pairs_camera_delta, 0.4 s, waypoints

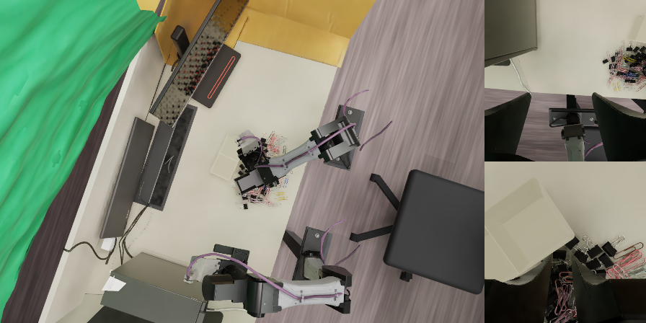R 22 -32 1435, -37 -56 74, 86 -52 4, 28. L -41 301 1134, -45 -6 89, 25 -97 6, 87. Camera 1461, 0 -6 -100

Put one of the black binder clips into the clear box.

R: position x=-5 y=-1 z=+13 rotation rx=+1.5 ry=+0.3 rz=+0.0 grip=-1 | L: position x=+0 y=+0 z=+0
